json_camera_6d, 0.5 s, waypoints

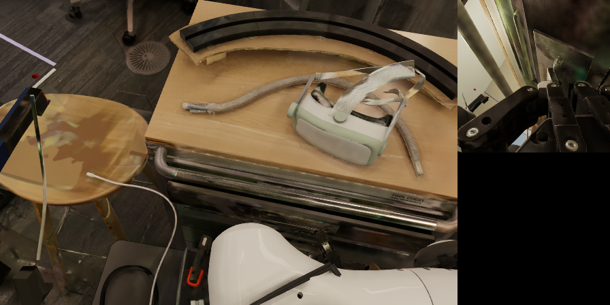R 212 193 1029, -43 -89 -12, 0 -13 99, 8. Camera 794, 0 -52 -85
{"arm": {"position": [0.212, 0.193, 1.029], "rotation": [0.901, -0.430, -0.055, -0.001, -0.128, 0.992], "gripper": 0.008}}

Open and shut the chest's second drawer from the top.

{"arm": {"position": [0.203, 0.230, 1.007], "rotation": [0.901, -0.425, -0.080, -0.002, -0.189, 0.982], "gripper": 0.000}}
